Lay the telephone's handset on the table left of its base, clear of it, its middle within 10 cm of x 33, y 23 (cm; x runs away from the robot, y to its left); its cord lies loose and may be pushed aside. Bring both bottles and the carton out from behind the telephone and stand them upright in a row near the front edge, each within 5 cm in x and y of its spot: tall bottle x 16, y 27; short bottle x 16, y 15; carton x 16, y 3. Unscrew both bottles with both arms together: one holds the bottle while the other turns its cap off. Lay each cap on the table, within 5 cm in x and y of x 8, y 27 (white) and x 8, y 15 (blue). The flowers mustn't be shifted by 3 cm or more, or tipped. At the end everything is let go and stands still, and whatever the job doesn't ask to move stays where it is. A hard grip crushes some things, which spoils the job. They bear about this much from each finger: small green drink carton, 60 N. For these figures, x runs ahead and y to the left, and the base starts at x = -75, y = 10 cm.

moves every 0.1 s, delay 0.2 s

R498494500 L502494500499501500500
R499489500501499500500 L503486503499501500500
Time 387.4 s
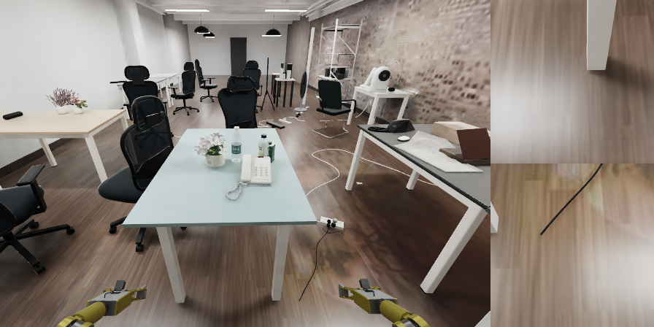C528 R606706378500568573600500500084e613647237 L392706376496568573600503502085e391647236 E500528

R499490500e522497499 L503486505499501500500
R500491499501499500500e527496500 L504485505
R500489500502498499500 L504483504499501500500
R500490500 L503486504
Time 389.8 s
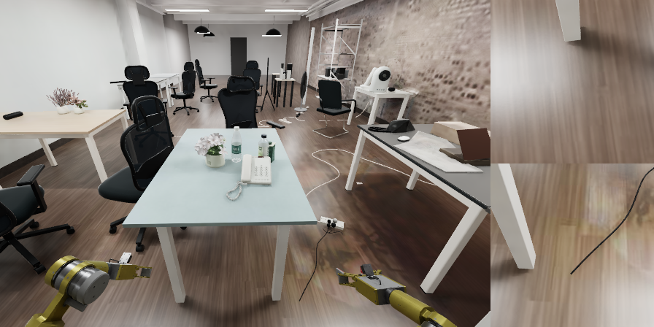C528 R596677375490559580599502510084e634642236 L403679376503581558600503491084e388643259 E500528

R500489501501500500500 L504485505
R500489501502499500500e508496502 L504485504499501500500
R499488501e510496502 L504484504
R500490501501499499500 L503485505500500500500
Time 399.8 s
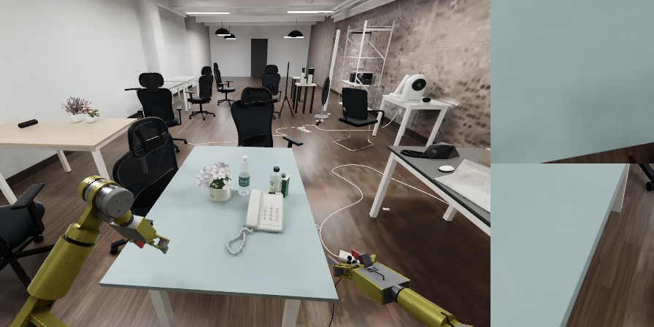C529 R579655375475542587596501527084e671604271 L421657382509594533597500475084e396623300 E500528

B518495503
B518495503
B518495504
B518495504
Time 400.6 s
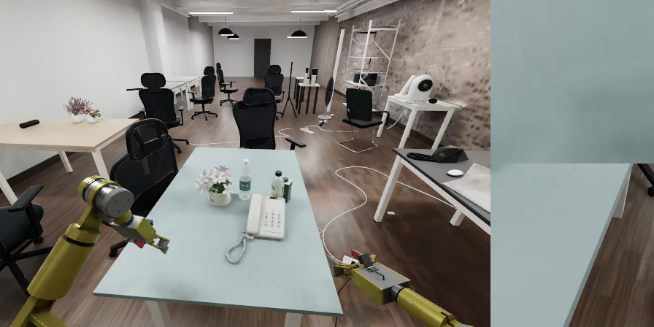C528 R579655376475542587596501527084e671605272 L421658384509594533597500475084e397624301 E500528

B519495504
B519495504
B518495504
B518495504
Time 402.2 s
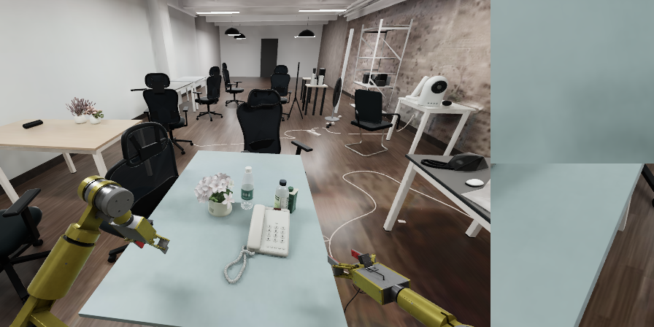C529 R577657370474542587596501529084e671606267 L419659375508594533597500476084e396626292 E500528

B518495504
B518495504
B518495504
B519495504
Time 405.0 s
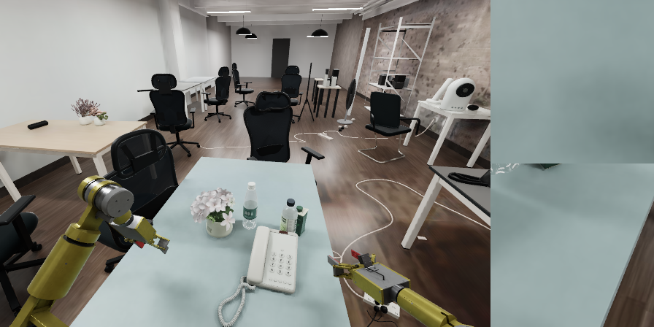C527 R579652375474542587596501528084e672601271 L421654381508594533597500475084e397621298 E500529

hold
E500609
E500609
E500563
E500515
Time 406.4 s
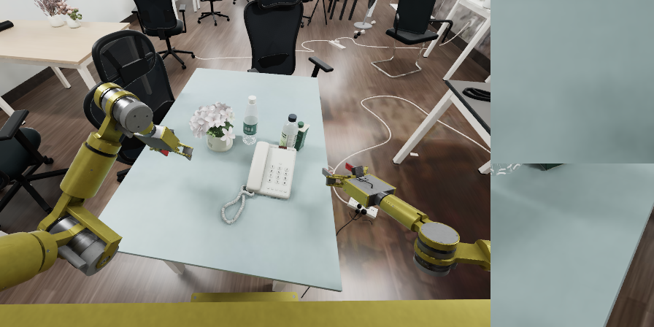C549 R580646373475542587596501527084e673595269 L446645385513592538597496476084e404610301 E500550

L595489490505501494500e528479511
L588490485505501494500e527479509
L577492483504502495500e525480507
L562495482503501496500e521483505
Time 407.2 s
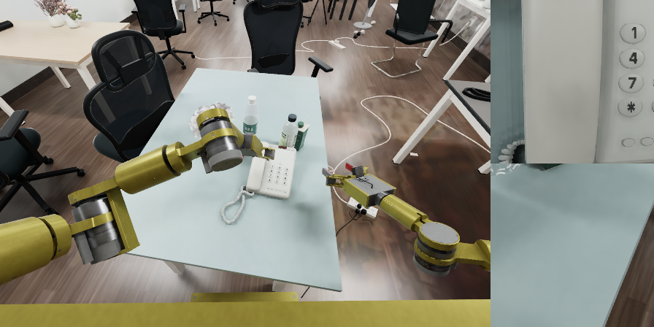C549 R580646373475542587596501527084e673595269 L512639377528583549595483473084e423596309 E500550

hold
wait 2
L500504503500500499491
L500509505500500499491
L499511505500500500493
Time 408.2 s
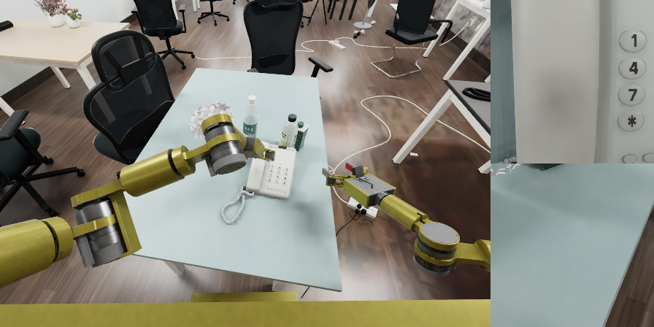C549 R580646373475542587596501527084e673595269 L514642380529582550595483472073e424598308 E500550

L502511505
L502511505
L502510505500501500500
L502510506e504506495
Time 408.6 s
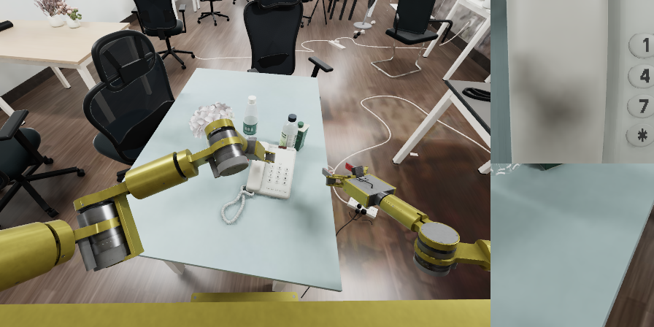C549 R580646373475542587596501527084e673595269 L515647382529582549595483473073e425599306 E500550

L501510506e505506494
L503511504
L503511506
L502507504
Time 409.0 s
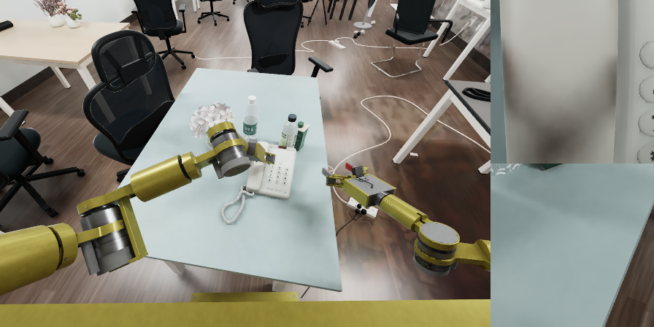C549 R580646373475542587596501527084e673595269 L516652385530582549594483472073e427601305 E500550

L501504502
L501502501500501499460
L500500500500501499460
L499501500500500500460
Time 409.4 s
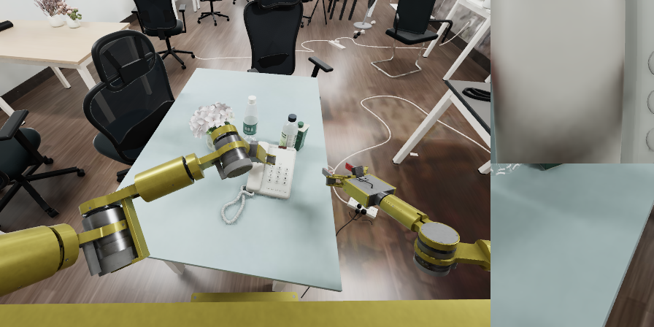C549 R580646373475542587596501527084e673595269 L517655386530582549594483472068e428601305 E500550

L500500500500500500460
L500500500500500500460
L500500500500500500460
L500494500
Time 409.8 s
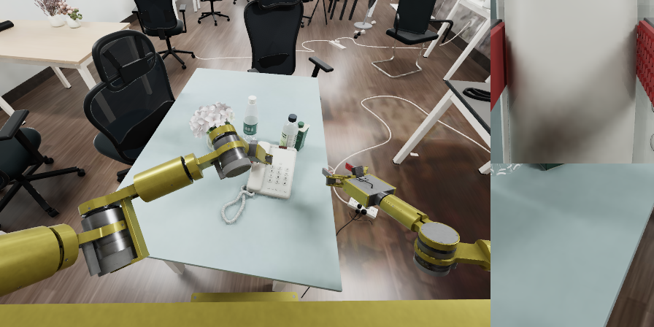C549 R580646373475542587596501527084e673595269 L516654387530582549594482471051e427601305 E500550

L500487500
L500488501
L500488501
L500486500
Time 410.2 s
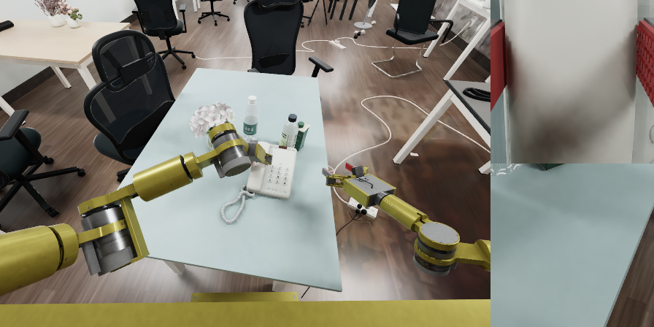C549 R580646373475542587596501527084e673595269 L516653386530582548594482472051e427601305 E500550

L500488501
L501488501
L500486500
L500488500
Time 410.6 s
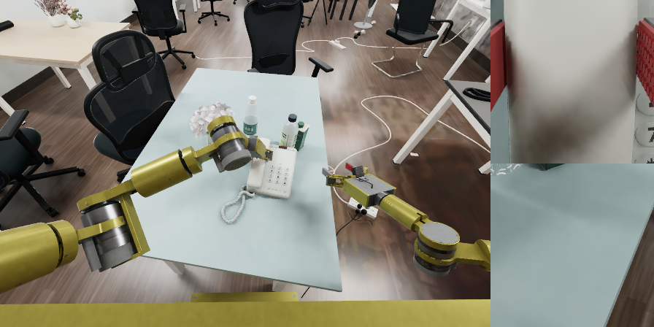C549 R580646373475542587596501527084e673595269 L516648386530582548594482472051e428599306 E500550

L500495501
hold
hold
hold
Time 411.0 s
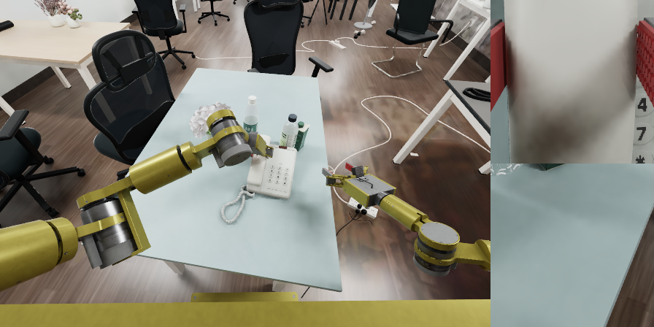C549 R580646373475542587596501527084e673595269 L516645386530582549594482472051e427597307 E500550

L484499499496501501490e493498503
L456495495490505502490e475498509
L453491495490507501490e471498509
L477493499496503500490e486498504
L496497501
hold
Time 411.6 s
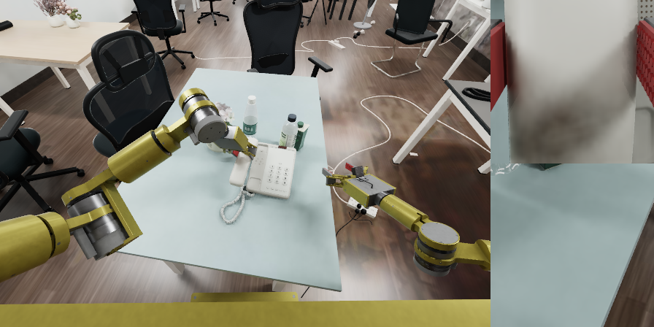C549 R580646373475542587596501527084e673595269 L501643384531588537592481467051e420597309 E500550

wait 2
L489511499497502502490e495500501
L465535496490507504490e484502502
L449547492485509503490e476504502
L459534493488506501490e480502501
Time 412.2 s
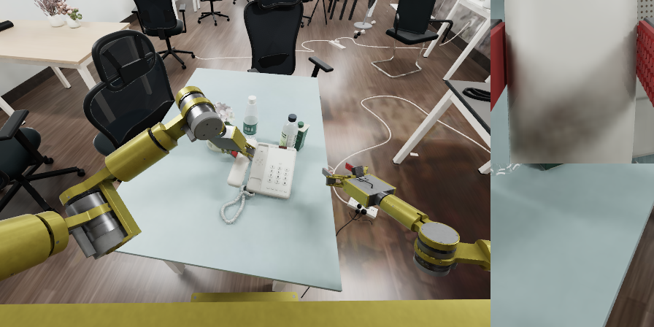C549 R580646373475542587596501527084e673595269 L498647383532589531591480463051e418597310 E500550

L483512498495502500490e492500501
L497501499
hold
hold
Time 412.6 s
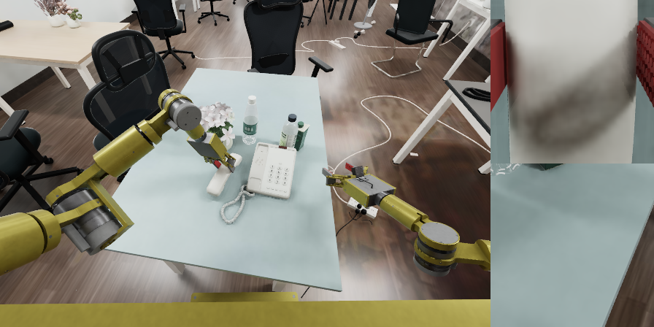C549 R580646373475542587596501527084e673595269 L484659381531594517589478460051e411598310 E500550

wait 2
R497500502e497504502
R488502508501500500500e490513505
R477503516503499501500e480524509
R464503522504498502500e471532513
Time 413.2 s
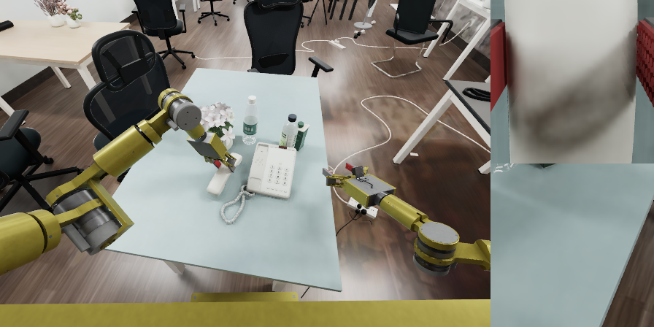C549 R580646374475542587596501527084e671597270 L485659381531593517589478459050e411597310 E500550

R454502526504499501500e460538517
R443498528504498502500e450539521
R434493528504497503500e444534522
R430489527504498502500e439530522
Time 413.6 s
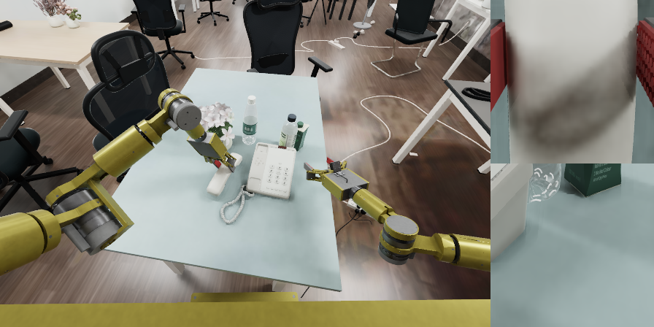C549 R563648384473537589596500530084e657610276 L484659381531593517589478460050e411597310 E500550

R429484524504497502500e438523521
R432481519504497503500e442515518
R441480514503497502500e449509515
R454483509502497501500e461504511
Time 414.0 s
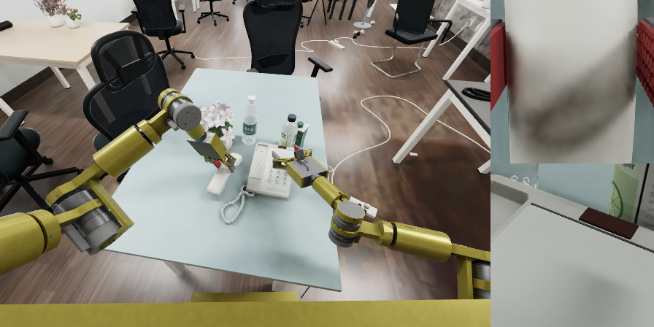C549 R534644395468531590594500533084e633622284 L484659381531593517589478460050e411597310 E500550

R473489505e476501507
R490495502e491500503
R498498500
hold
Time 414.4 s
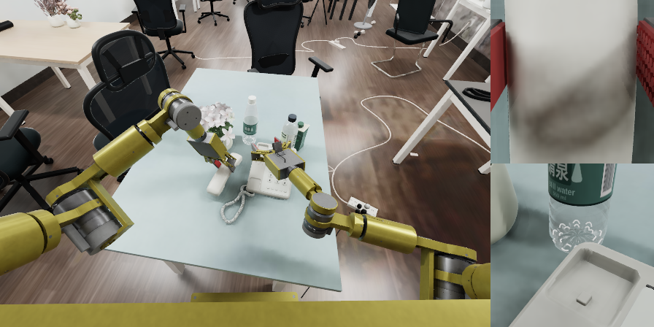C549 R518638398465528589593501536084e618624288 L484659381531593517589478460050e411597310 E500550

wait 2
R498500507e497498503
R493500523502499501500e491494510
R489500539504499501500e485489516
R490503546503499500500e481486520
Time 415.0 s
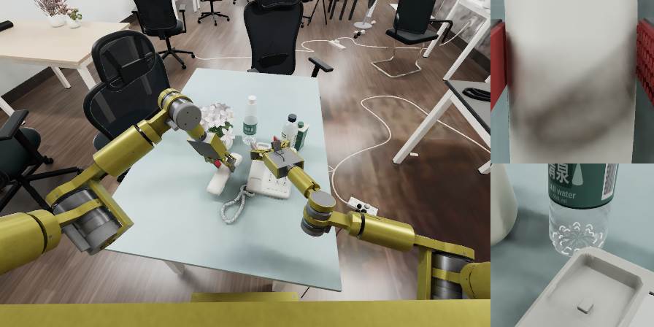C549 R517638401464527589593501537084e616623290 L484659381531593517589478460050e411597310 E500550

R492503541e482486518
R496502526e488490512
R498500510e496496504
hold
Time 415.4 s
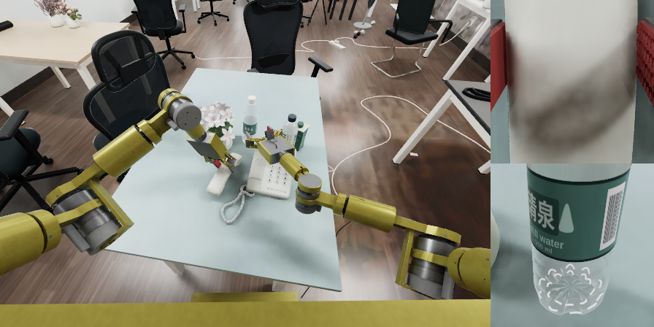C549 R513640417463524590592500538084e610619296 L484659381531593517589478460050e411597310 E500550

hold
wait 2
R499503504500499500494
R497506509500499500494
R497505511500500500495e483507493
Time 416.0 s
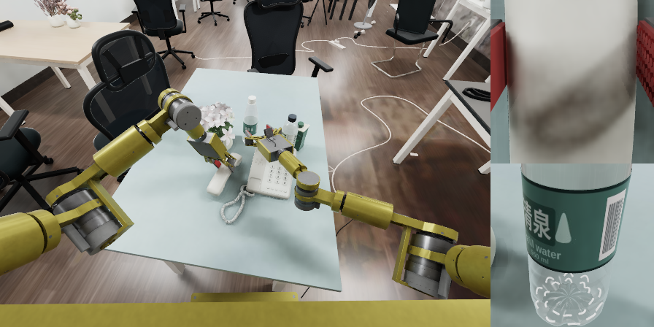C549 R512641419463524590592500538084e608618297 L484659381531593517589478460050e411597310 E500550

R496504511e480509490 Le492493505
R495504510 Le490492506
R495504510 L498499502
R496503512
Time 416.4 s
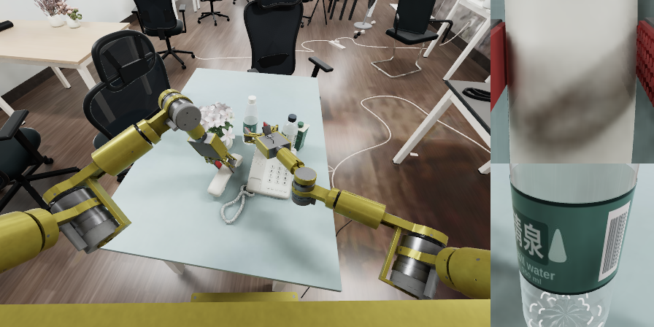C549 R511642424462524590592500539077e602619296 L485659381532593516589477460050e410597311 E500550

R495502512
R495502512e486496502 L501505500
R495503512e487495503 L501510500e491496503
R495503511 L500511500499499499490e490496503
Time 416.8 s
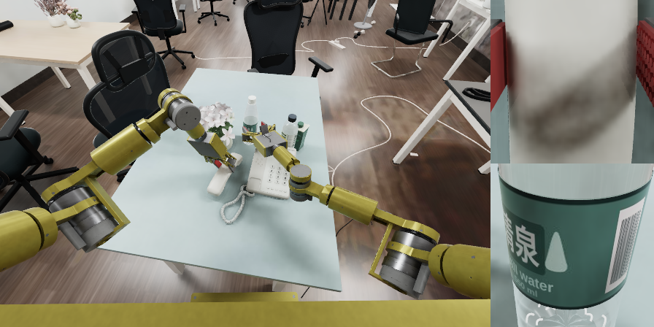C549 R509644428462524589592500539077e598618297 L485658381532593517589477460050e410596311 E500550

R496502511 L498511501
R497501507 L499506500
R498499504 L500503499
R499500504e501492507 L500503500
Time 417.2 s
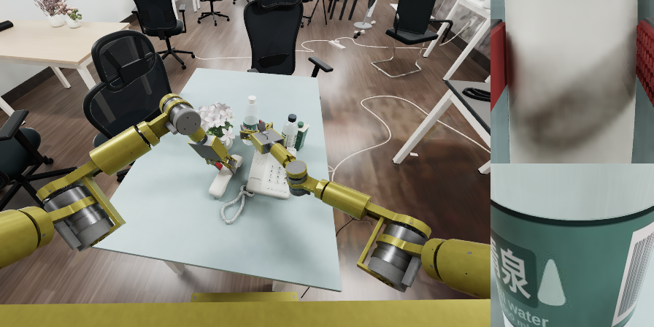C549 R507646434462524590592500539077e592615299 L485662382533593517589476460050e407595312 E500550

R499500502500499500460e503494506 L500502500500500500524
R500499500500499499460 L500501500500500500524
R501500500500500500460 L500500500500500500522
R500500500500500500460 L500500500500500500507
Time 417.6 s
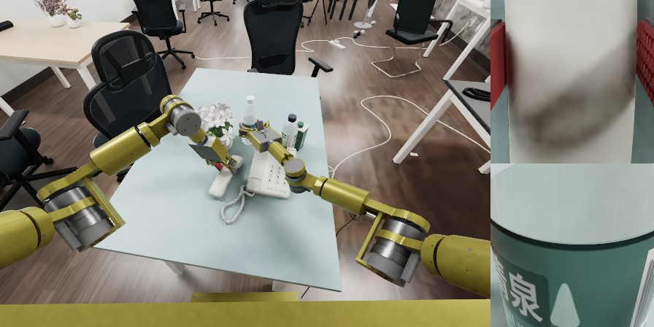C549 R505645434461524589592501540061e591612301 L486662381533593517588476460058e407596312 E500550

R500499501500500500460
R500499500500500500460
hold
R500494500 L500495500
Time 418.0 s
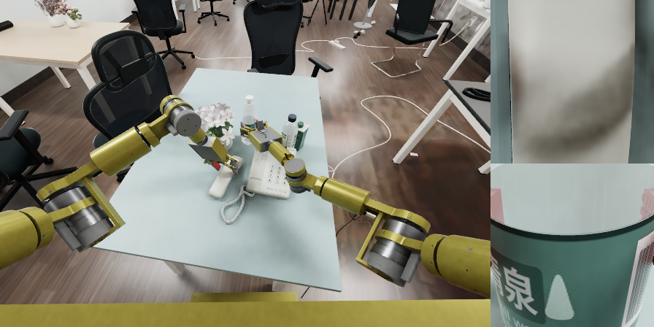C549 R505645434461524589592501540054e591612301 L485663382533593517588476460073e407596312 E500550

R500488500 L500491500
R500489500 L500492500
R499488500 L500491500e497492504
R500486500 L500490500e497491505
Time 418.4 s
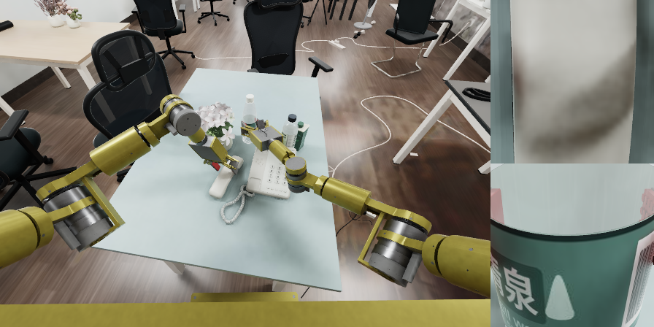C549 R506644434462525589592501539054e592613301 L485662381532593516589476460073e407595312 E500550

R500488500 L499491501
R500488500 L500490501500500500478
R499486500 L500488501500500500478
R499488500 L500489501500500500486
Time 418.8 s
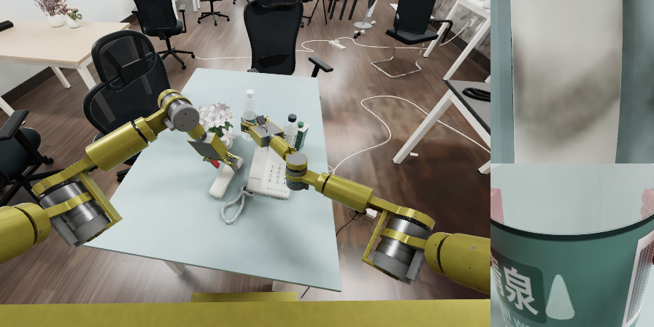C549 R506639434462525589592501539054e594612302 L485659381532593516589476460073e406593313 E500550

R500494500 L500495500
R500498500e497503497
Re497503497
hold
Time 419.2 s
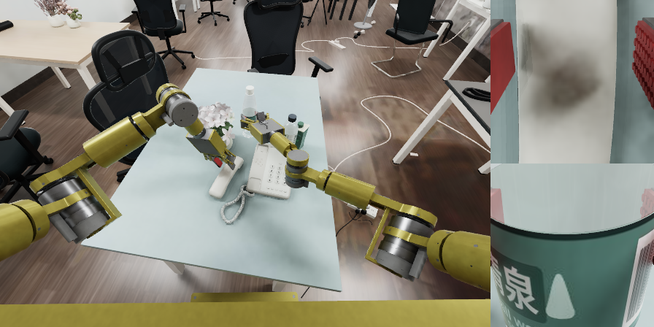C549 R506635434462525589592500539054e595611303 L485655381532593516589477460050e406591314 E500550

hold
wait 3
L500494498500502499500e498499500
L499479492500506498500e493497501
L496460485501513496500e487494503
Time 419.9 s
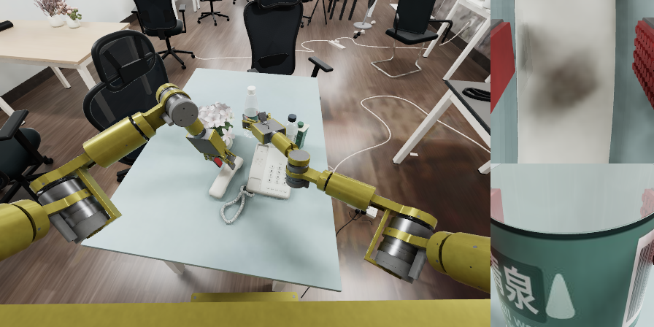C549 R507636435463525589592500539054e595611303 L485655381532593516588476460050e405591314 E500550

L491443479503519494500e480491503
L484431472505523494500e476489503
L477425467509527494500e474488503
L470424463513530495500e472487501
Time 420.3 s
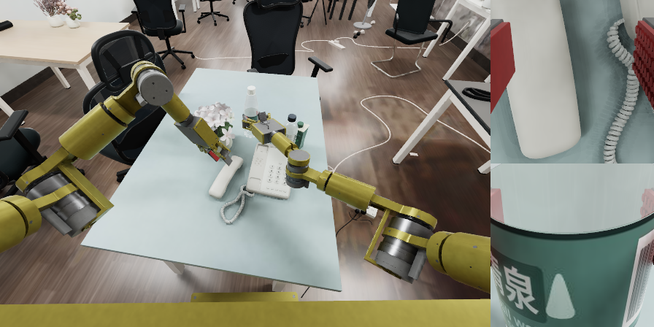C549 R507636435463525589592500539054e595611303 L482635372542590509574472439050e399588315 E500550

L464431462515530497500e473487500
L461443464516528499500e476488499
L463456469516523500500e479490498
L470470476513517501500e484493498
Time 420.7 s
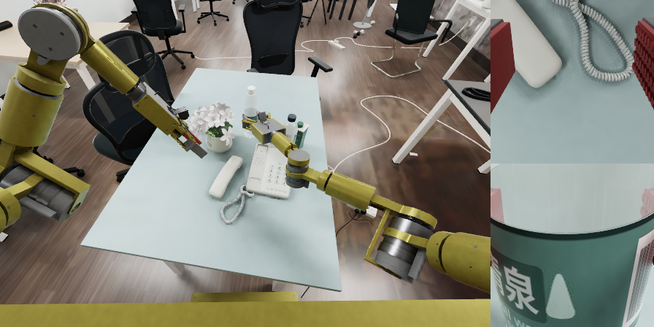C549 R507636435462525589592500539054e595611303 L471608357549587505541481411050e389583315 E500550

L481484487508510501500e491495499
L493494496503504501500e497497500
L499498499
hold
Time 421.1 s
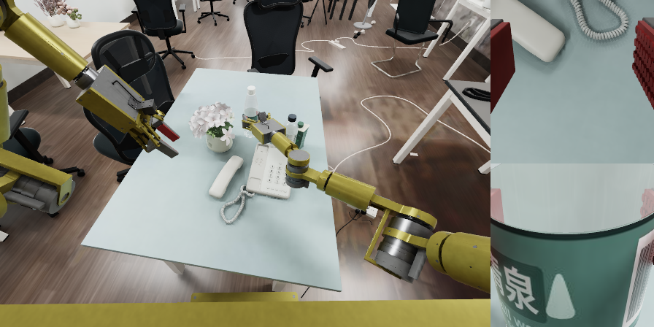C549 R507636435462525589592500539054e595611303 L458594347550586507515500401050e382580315 E500550

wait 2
R500498498e502501499
R499493493502498500490e509503498
R498487485504496500490e519506496
R497484475504494500490e526508494
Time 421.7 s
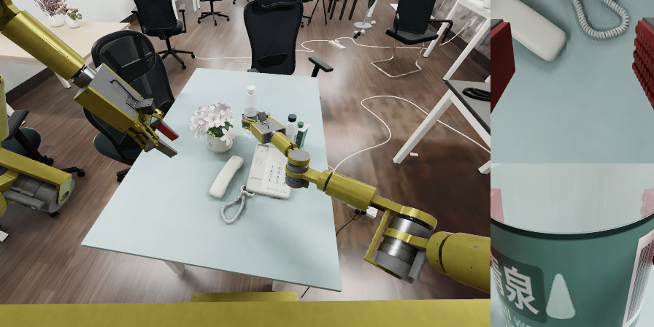C549 R506634434461524589592501540054e597612302 L458593347550586508515500401050e382580315 E500550

R495484465503492501490e532508492
R493485456502491501490e535507491
R492488449502490501490e536507489
R492491445501489501490e536505488
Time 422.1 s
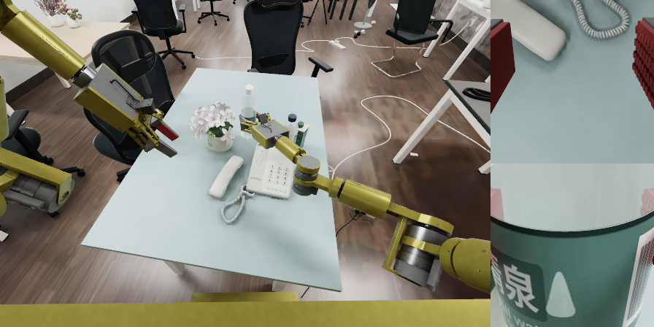C549 R503627421452519586587500549054e607615300 L458593347550586508515500401050e382580315 E500550

R493494445499490501490e533503488
R495496451499491501490e527501490
R496498461499493501490e521500492
R499499477499497500490e512500495
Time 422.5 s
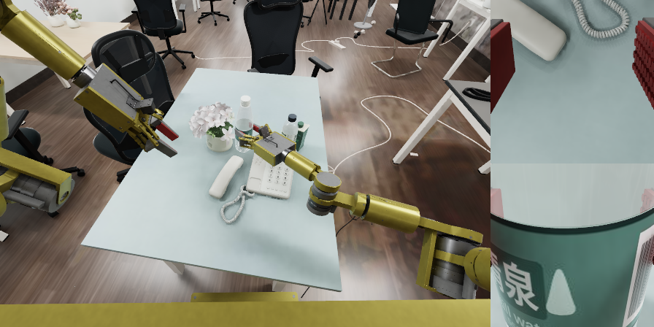C549 R499623397439517577578501562054e621617295 L458594347550586508515500401050e382580315 E500550

R500500492e504500498
hold
hold
hold
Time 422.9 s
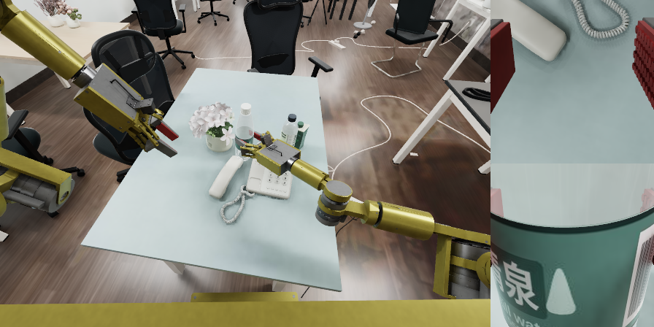C549 R500623389436518574576501565054e626617294 L458593347550586508515500401050e382580315 E500550

hold
R498497499500499501490e501499501
R489491496502497503490e498500501
R479485491504494504490e494502501
R470481485505491505490e491503500
R463482478505488506490e488504500
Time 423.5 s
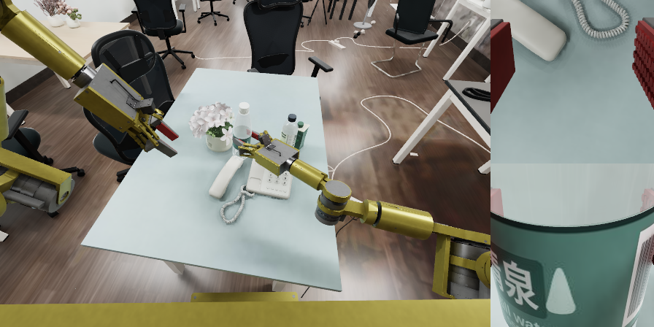C549 R498622388434516573574502567054e626617294 L458593347550586508515500401050e382580315 E500550

R458489471505486504490e486504500
R456498465504485501490e484504500
R457509460502484499490e484504500
R460520457500484497490e484504499
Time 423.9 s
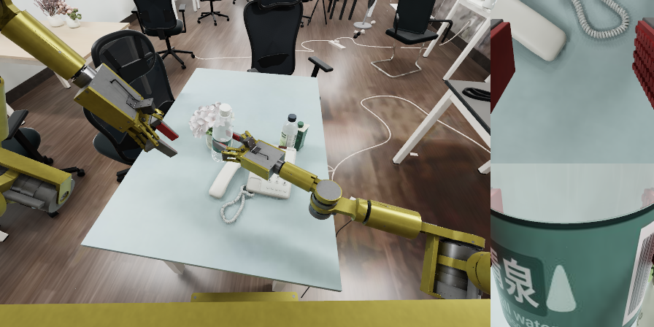C549 R479615376419505558558501582054e621619294 L458593347550586508515500401050e382580315 E500550

R465530459499485493490e484504499
R472537462497486492490e485502500
R480539469497489491490e486504498
R486537474496492492490e488502499
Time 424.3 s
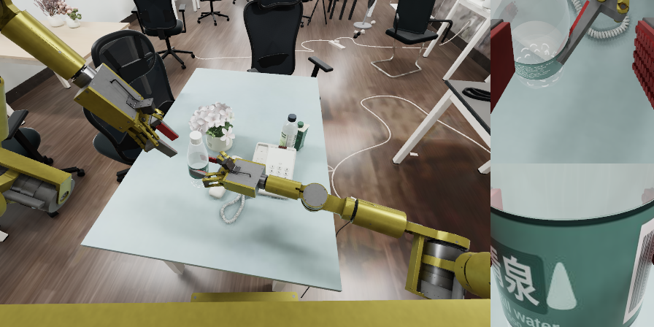C549 R462626356407512535536499593054e614620294 L458593347550586508515500401050e382580315 E500550

R491529482498494493490e492501500
R496517490498497496490e495500500
R499505497e498500500
hold
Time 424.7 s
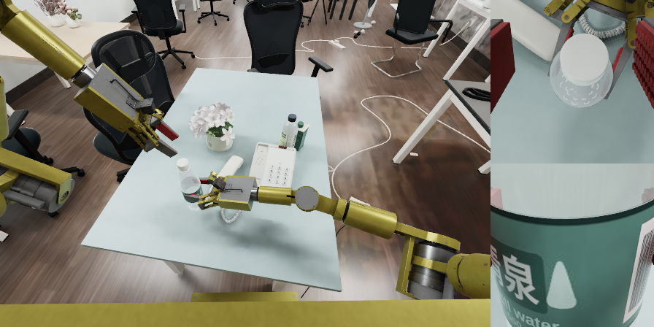C549 R457640346406524524524500597054e610622293 L458593347550586508515500401050e382580315 E500550

hold
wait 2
R499505501 L501505499499500504500
R500510501 L502510499499499508500
R500511500 L503511498499500509500
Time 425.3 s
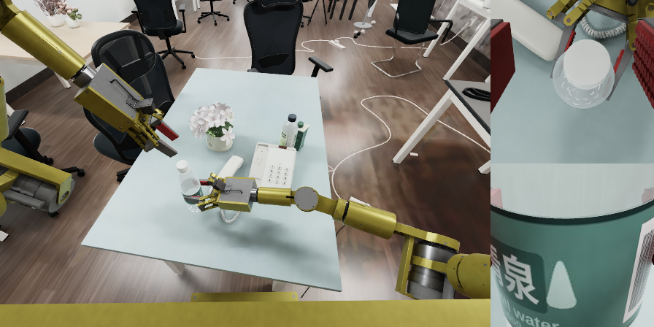C549 R457642346406525523524499597054e609622292 L458594347549587507514500401050e383579315 E500550

R500512500e487515480 L502511498499500510500
R500507500e488512483 L502512498499500510500
L502511498498500509500e523497504
L502511499498500509500e526499503
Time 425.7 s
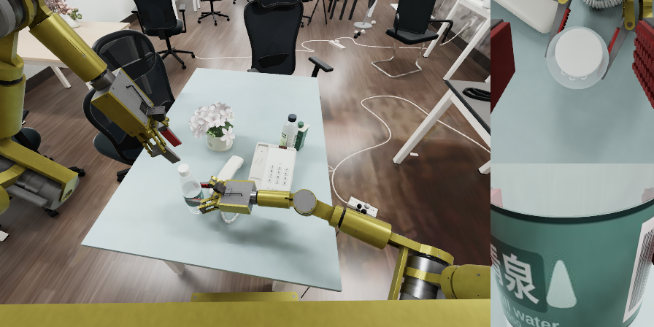C549 R457646346406524523524500597054e606627287 L458599346536593506515500401050e388576317 E500550

L503511498499500510500
Re494503494 L502512498499500510500
Re493504493 L501512499498500509500
L500511499498500509500
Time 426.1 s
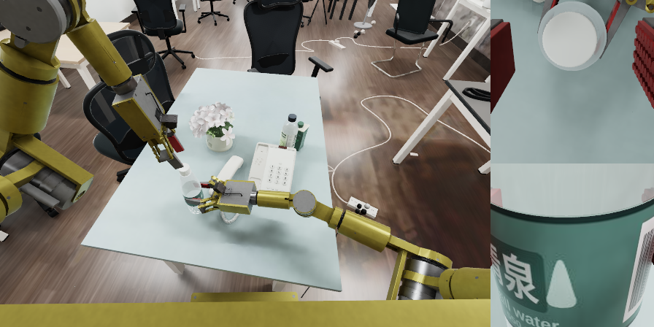C549 R457646346406524523524500597054e605628285 L459604345522598503515500401050e397574319 E500550

L500511499499500510500e522498500
L501511500499500510500e523499500
L502512499498500509500
L500511499499500505500
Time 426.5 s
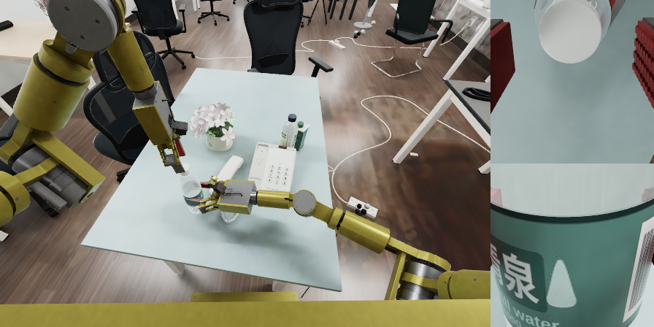C549 R457646346406524524524500597054e604629284 L459609345507600501516500401050e403572320 E500550

Re495503495 L500510499
Re494502495 L501511499
L500511500
L500507500
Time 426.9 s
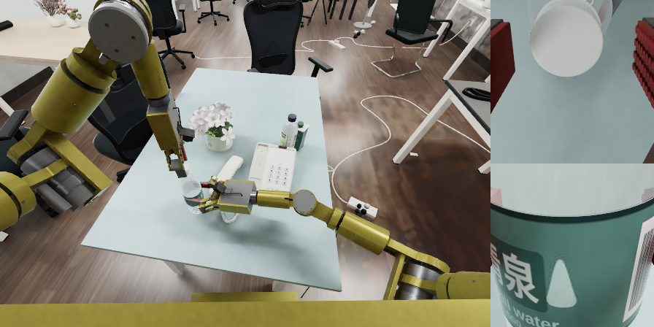C549 R457646346406524523524500597054e603629283 L459614345501600500516500401050e407573319 E500550

L500504500
L500501500500500500460
L500500500500500500460
L500500500500500500462
